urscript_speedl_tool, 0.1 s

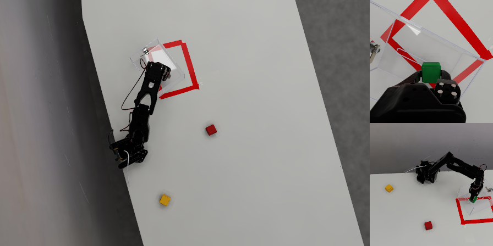R -75 1267 268, 3 99 11, 89 2 -45, 30. Camera 1324, 0 100 7, 100 0 0

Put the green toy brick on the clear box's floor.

speedl(in_tool([-0.006, 0.000, 0.041, -0.01, -0.06, 0.00]), a=5)
rq_move(212)
